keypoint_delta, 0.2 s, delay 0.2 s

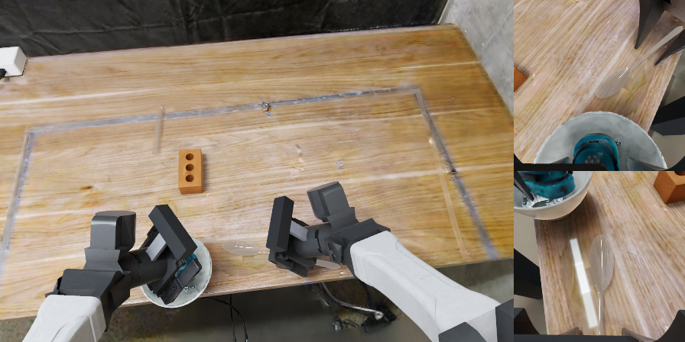R 59 738 216, -69 72 12, 18 1 98, 48. L -147 698 179, 53 74 42, 61 1 -79, 66. Camera 753, 0 87 49, 100 0 0

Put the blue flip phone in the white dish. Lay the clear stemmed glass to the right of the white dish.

R512446505494494521491482511 L491449493502498514495485519
